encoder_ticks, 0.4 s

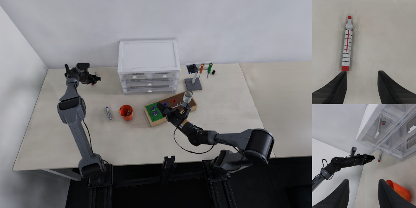R joints 48 78 -23 20 -47 53, 257 -23 238, 75 65 -10, 21 -37 -90, 34. L joints 12 134 -107 -21 44 33, 556 393 75, 48 -12 -87, -10 -99 8, 37. Camera -159 30 990, 50 -3 -87, -5 -100 1
2595,2938,1785,2275,1513,2650,34,2180,3571,828,1812,2546,2419,37

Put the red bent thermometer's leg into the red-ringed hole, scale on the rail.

2528,2875,1754,2125,1570,2874,33,2190,3615,774,1843,2527,2456,35
